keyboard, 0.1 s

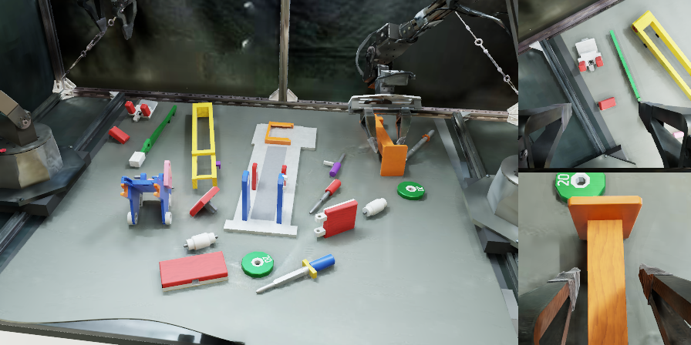R 272 549 905, 1 64 -77, -100 -1 -3, 42. L -302 339 1036, 14 97 21, 83 1 -56, 67. Camera 587, 0 56 83, 100 0 0

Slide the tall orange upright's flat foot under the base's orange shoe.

R> f1 x1
